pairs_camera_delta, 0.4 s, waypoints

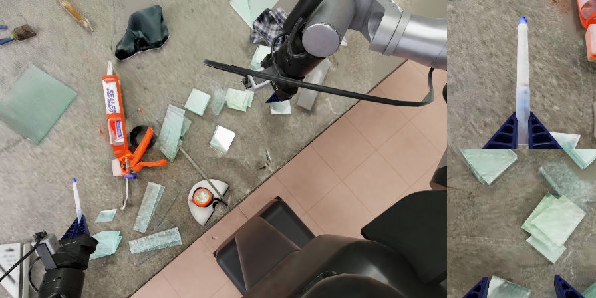R 113 -161 722, -35 30 89, -43 -89 13, 55. L -405 197 716, -19 -70 68, 97 -23 3, 11. Camera 822, 0 -14 -99

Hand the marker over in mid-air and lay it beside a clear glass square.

R: position x=+27 y=-24 z=+8 rotation rx=+0.9 ry=+3.2 rz=+8.3 grip=+1 | L: position x=-39 y=+18 z=+27 rotation rx=-0.3 ry=-1.6 rz=-8.4 grip=-11
